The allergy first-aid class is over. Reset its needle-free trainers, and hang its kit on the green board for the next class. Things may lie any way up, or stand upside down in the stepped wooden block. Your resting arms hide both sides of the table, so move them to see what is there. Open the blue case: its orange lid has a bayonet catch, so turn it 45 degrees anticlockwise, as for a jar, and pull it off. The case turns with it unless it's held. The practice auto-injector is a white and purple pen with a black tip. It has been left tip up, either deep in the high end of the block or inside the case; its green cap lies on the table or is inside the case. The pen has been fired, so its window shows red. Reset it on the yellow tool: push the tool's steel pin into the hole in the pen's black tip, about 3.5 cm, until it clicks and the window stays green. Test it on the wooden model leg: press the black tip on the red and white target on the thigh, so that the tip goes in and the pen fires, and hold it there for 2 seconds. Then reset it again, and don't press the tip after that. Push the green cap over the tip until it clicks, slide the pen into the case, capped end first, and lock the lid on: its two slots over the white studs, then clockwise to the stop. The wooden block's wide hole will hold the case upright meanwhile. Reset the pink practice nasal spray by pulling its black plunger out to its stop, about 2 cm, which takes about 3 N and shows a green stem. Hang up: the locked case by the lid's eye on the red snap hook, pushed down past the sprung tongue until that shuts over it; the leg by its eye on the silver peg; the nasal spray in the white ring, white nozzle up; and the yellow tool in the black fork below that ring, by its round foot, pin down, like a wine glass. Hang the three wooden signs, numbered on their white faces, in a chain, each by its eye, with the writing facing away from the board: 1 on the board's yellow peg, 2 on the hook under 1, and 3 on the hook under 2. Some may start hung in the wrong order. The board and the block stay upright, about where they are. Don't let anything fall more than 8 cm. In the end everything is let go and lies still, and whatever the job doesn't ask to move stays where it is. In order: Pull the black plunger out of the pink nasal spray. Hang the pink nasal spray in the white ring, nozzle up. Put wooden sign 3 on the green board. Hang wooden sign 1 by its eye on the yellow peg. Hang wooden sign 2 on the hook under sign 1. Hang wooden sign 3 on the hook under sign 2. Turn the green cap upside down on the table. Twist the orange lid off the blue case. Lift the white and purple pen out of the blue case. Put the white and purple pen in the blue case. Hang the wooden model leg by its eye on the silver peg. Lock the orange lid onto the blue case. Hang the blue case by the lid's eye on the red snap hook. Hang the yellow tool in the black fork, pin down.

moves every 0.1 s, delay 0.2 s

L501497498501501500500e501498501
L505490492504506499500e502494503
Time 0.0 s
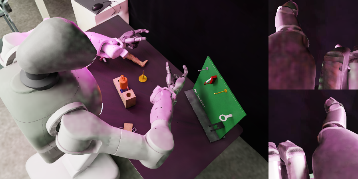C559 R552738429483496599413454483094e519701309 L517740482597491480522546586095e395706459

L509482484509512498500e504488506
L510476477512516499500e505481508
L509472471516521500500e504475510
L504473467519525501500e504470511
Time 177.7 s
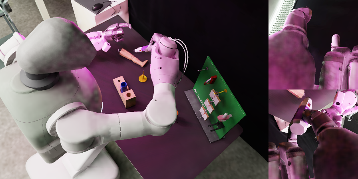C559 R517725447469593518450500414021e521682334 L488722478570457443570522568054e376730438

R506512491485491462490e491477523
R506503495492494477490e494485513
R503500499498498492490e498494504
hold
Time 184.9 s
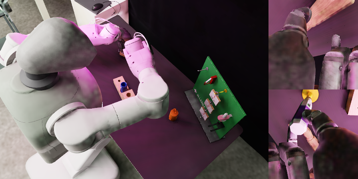C559 R514745442532594489465500406021e517676347 L486770487495600504559500581055e386713455

R500502500
R500502500
R500502500
R500502500
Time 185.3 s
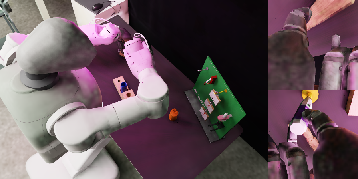C559 R514746442532594489465500406021e517676347 L486770487495600504559500581055e386713455

R500502500
R500502500
R500502500e500507499
R500502500e500507499
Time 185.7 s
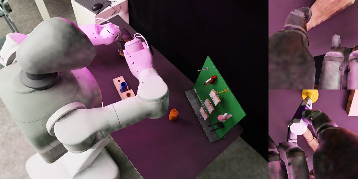C559 R514747442532594489465500406021e517677347 L486770487495600504559500581055e386713455

R500503499
R500500500
hold
hold
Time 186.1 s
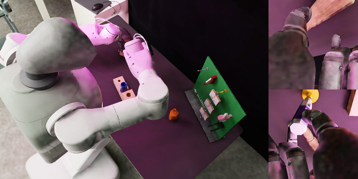C559 R514747443532594489465501406021e517678347 L486770487495600504559500581055e387714455

hold
R500495499 L500506500
R500489500 L500512500499499500500
R500488500 L500512500
R500487500 L500512500
R500486500 L500513500
R500487500 L500512500500499501500
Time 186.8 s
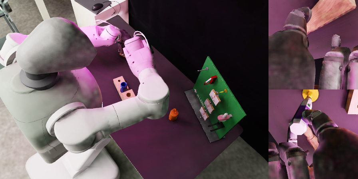C559 R514743443532594488465500406021e517676347 L486775488495600503558500581055e387715454

R500488500 L500512500e504509493
R500487500 L500513500e503509492
R500487500 L500513499
R500493500 L500509500
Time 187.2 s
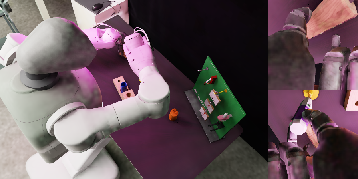C559 R514737443532594488465500406021e517674346 L486780488495600503558501582055e389717452

L500507500
L500505500
L500504500
L500502500500499500460
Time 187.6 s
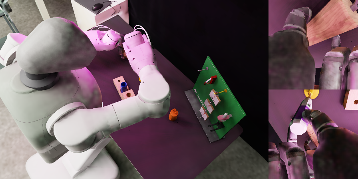C559 R514735443532594488465500406021e517672346 L486784488495600503557501582055e390718451

L501500500500499500460
L500500500500500500465
L500500500500500500465
L500500500500500500465
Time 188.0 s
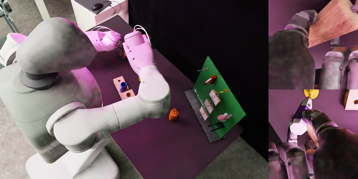C559 R514735443532594488465500406021e517672346 L486785488494600503557501582037e390718451

L500497500
L500494500
L500492500
L500492500
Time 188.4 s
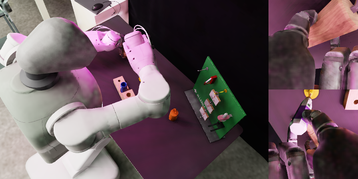C559 R514735443532594488465500406021e517672346 L486784488494600503557501582037e390718451

L500493501
L500494501
L500494501
L500494500
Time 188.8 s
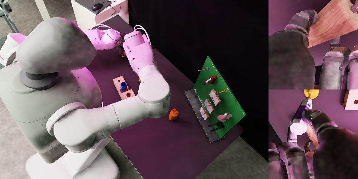C559 R514735443532594488465500406021e517672346 L486781488494600503557501582037e389718452

L500495500
L500496501
L500496501
Re500495500 L500496500
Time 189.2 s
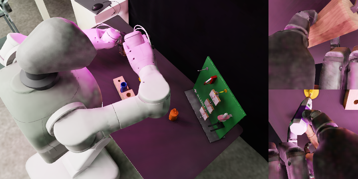C559 R514735443532594488465500406021e517672346 L486779488494600503557501582037e388717452

Re500494500 L500496500
L500496501
L500496501e500504497
L500496500e500504497
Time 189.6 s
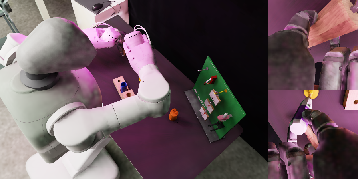C559 R514735442532594488465500406021e517671346 L486777488494600503557501582037e388717452

L500498498
L500497500
L500496501
L500496501
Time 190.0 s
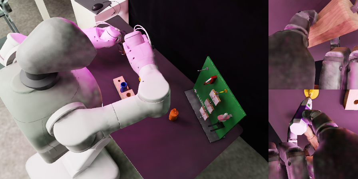C559 R514735443532594488465500406021e517671346 L486776488494600503557501582037e388718452

L500497500
hold
hold
hold
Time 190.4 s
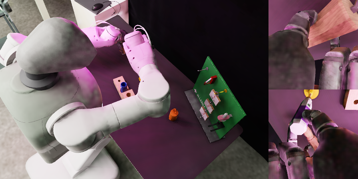C559 R514735443532594488465500406021e517671346 L486775488494600503557501582037e388718452

hold
R499500501501501504490e500503499
R496501504501504514490e501509499
R492500508501506527490e501517499
R490494511503507538490e501524497
R493486511507509545490e500527495
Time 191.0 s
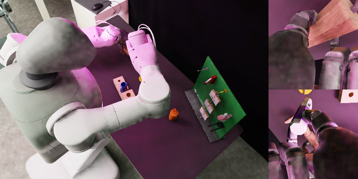C559 R512735444515598489462495408021e517674345 L486775488494600503557501582037e388718452

R500478511511509547490e500528493
R511471509514509545490e498528494
R518471503515509540490e498525493
R521477499513508531490e498519494
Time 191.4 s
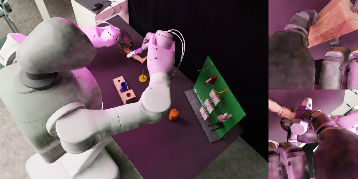C559 R511726449449586504459480411021e517685344 L486775488494600503557501582037e388718452

R516486498508505518490e499511497
R505495499503501506490e500504499
hold
hold
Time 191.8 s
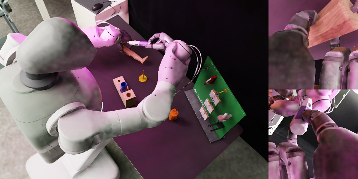C559 R518718450422558522459478412021e517692342 L486775488494600503557501582037e388718452

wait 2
L501501497498500498490e499501499
L505501489492500494490e496503497
L510499480486500488490e492506495
L514494474481499482490e488509493
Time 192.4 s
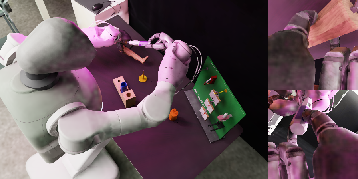C559 R517718450422558522459478411021e517692342 L487775487497600499557502582037e387718451

L515487472477497477490e485511490
L514477476476495474490e482512489
L511468484476493471490e480511488
L506460495477491469490e479510487
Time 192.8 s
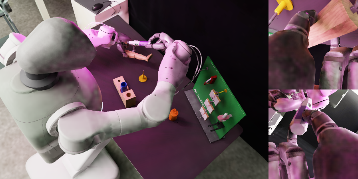C559 R517718450421558522459478411021e517692342 L494768474533588466556511582037e381722447

L499455506480489470490e479509486
L491454517483487471490e479508486
L484457524485486473490e480506487
L480462527488487477490e482504489
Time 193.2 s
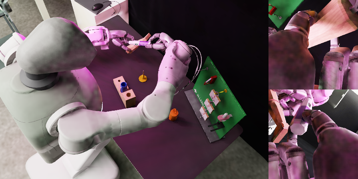C559 R517718450421558522459478411021e517692342 L495750475570553453549513586037e373726442

L479470525491488482490e485503490
L481478520494491487490e489502492
L488488512497495492490e494501496
L496496504499498497490e498500499
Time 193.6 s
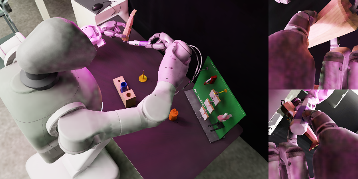C559 R517718450421558522459478411021e517692342 L486733487591517463535514593037e366728438

hold
hold
hold
hold
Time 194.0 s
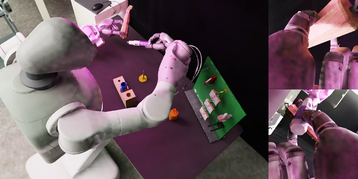C559 R517718450421558522459478411021e517692342 L485732488592514464534514593037e364729435

L502501480496501493490e500509487
L502499442488502477490e500525456
L493494425483499467490e499531433
L487493448486496475490e498521442
L492497481494497490490e499508474
L498500497
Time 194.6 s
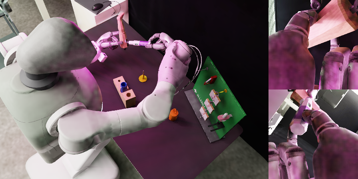C559 R517718450421558522459478411021e517692342 L483730466591477465539517591037e364737420

hold
hold
hold
hold
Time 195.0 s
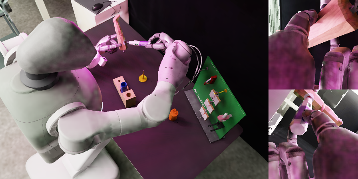C559 R517718450421558522459478411021e517692342 L482730463590471468538517591037e364739414

R499500500
R498500501
R498500502
R497500502
R497500502500500499490
R498500502
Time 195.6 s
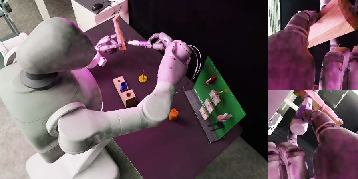C559 R517718450421558521459478411021e516692342 L482730463590471468538517591037e364739414

R497500502
R497500502
R497500502499500499490
R497500502
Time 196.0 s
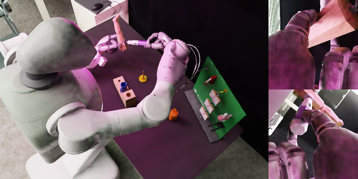C559 R516718451422559521459478411021e516692342 L482730463590471468538517591037e364739414

R496500502
R498500501
R498500501
R497501501
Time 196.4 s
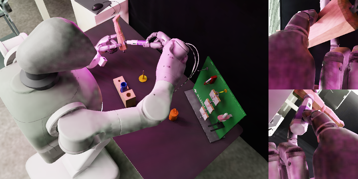C559 R514718451423560521459478412021e516692342 L482730463590471468538517591037e364739414

R497501502e501496500
R497501502e501495501
hold
R498500500
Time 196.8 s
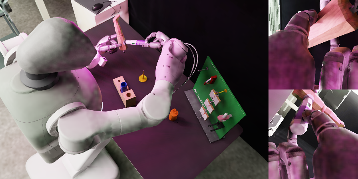C559 R513718452422560521459478412021e516692342 L482730463590471468538517591037e364739414

R497500501
R497501501
R496501501
R497500501
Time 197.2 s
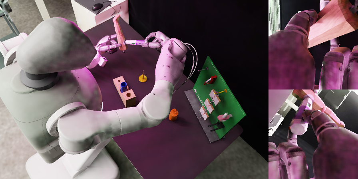C559 R513719452423560521459478412021e516692342 L482730463590471468538517591037e364739414

R498500501
R497501501
R496501501
R497501501
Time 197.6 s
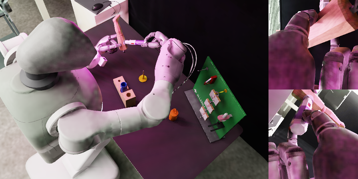C559 R512719452423560521459478412021e516692342 L482730463590471468538517591037e364739414

R500500500
hold
hold
hold
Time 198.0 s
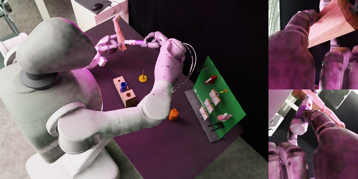C559 R512719452423560521459478412021e516692342 L482730463590471468538518591037e364739414

hold
hold
hold
hold
hold
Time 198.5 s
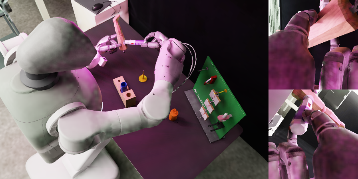C559 R512719452423560521459478412021e516692342 L482730463590471468538518591037e364739414

hold
hold
hold
hold
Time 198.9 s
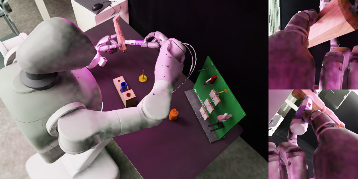C559 R512719452423560521459478412021e516692342 L482730463590471468538518591037e364739414

hold
hold
hold
hold
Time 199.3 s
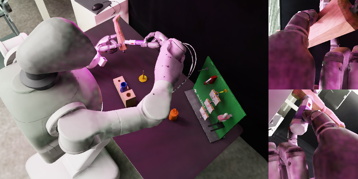C559 R512719452423560521459478412021e516692342 L482730463590471468538518591037e364739414

hold
hold
hold
hold
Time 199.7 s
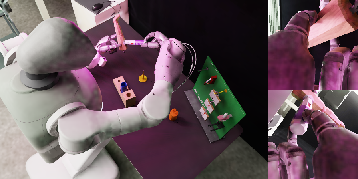C559 R512719452423560521459478412021e516692342 L482730463590471468538518591037e364739414

hold
hold
hold
hold
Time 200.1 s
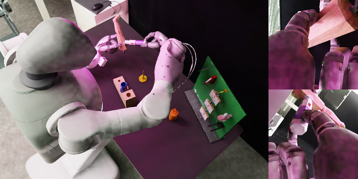C559 R512719452423560521459478412021e516692342 L482730463590471468538518591037e364739414

hold
hold
hold
R513497496e501496501
